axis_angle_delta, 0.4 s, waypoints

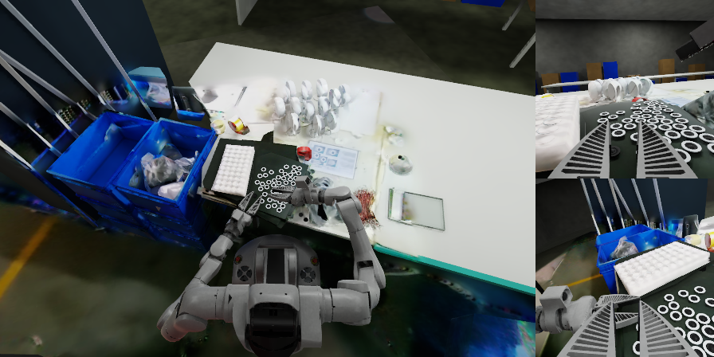R 527 11 217, 30 86 -42, 87 -43 -25, 33. L 567 99 109, 88 -47 -5, -47 -88 -7, 39. Camera -129 -7 1376, 54 3 -84, 2 -100 -3

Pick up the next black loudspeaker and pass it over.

right position: 0.0 0.0 0.0; rotation: 0.40 -0.75 -0.52 0.1; gripper: 3.4
left position: -7.0 -3.4 4.8; rotation: 0.42 -0.87 -0.24 14.5; gripper: 4.1
